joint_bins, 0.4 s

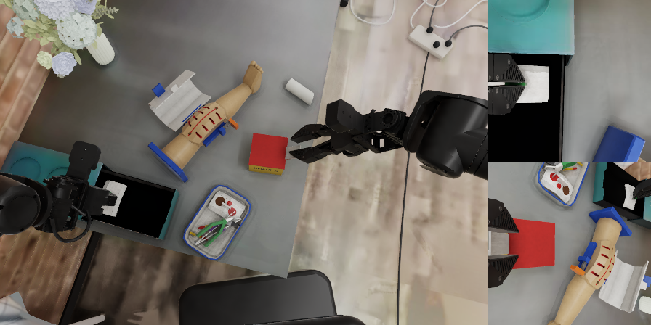R joints -111 -65 124 -115 -69 24 28, 454 -124 124, 16 62 -77, 97 -25 0, 30. L joints -143 69 -157 -115 119 52 28, 392 359 58, 20 6 -98, -36 -92 -13, 3. Camera 190 35 901, 29 -3 -96, -11 -99 0

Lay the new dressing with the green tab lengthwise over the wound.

128 128 128 128 128 128 128 71 113 129 129 126 140 141 134 0
